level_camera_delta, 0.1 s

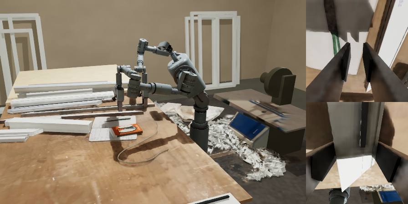R -69 815 2166, 0 100 -1, -22 1 98, 64. L -248 753 1899, -1 100 -2, -29 2 96, 21. Base. Head 24 58. Camera 830, 0 34 94, 100 0 0

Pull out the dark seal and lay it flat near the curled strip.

R500500500500500500495 L478503544496501499500
